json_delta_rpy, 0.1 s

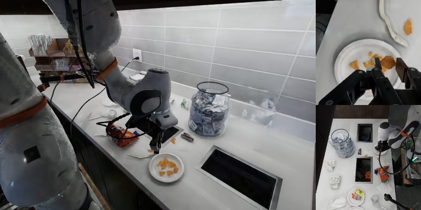R 349 7 78, -2 1 -100, 86 50 -1, 30. Camera 16 -346 574, 60 62 -50, 72 -70 -1

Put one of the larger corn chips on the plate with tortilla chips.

{"arm": {"position": {"x": -1.5, "y": -9.8, "z": -4.1}, "rotation": {"roll": 0.0, "pitch": 0.3, "yaw": 0.1}}}
